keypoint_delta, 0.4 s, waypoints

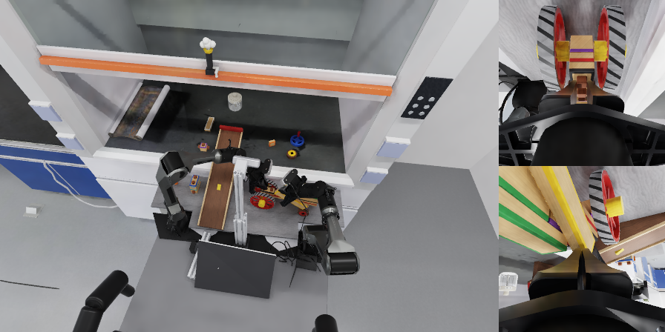R 146 1001 583, -56 72 42, -62 -2 -78, 0. L 75 1044 631, 56 81 -17, 23 4 97, 13. Camera 1108, 1 82 58, 100 -1 0

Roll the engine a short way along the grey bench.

L500500500502502515495500484
